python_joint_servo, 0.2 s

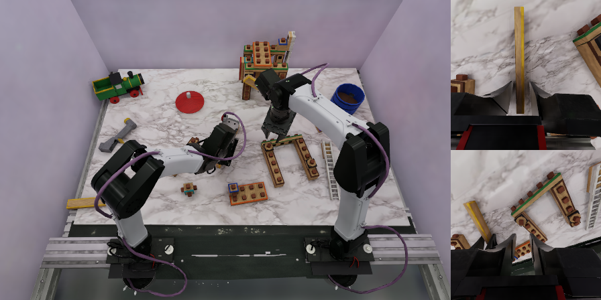R joints 29 113 102 -70 13 56, 349 -120 118, 22 -13 -97, -46 -89 2, 32. L joints -42 104 53 3 -13 -13, 334 46 18, 63 -28 -72, -41 -91 0, 38. Camera -107 49 848, 48 -1 -88, -1 -100 0
right.servo_j([0.512, 1.977, 1.778, -1.219, 0.227, 0.976])
right.gripper.move(0.032)
left.servo_j([-0.742, 1.811, 0.927, 0.054, -0.219, -0.221])
left.gripper.move(0.038)

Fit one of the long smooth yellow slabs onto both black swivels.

right.servo_j([0.511, 1.978, 1.773, -1.214, 0.225, 0.975])
right.gripper.move(0.033)
left.servo_j([-0.727, 1.822, 0.951, 0.056, -0.206, -0.215])
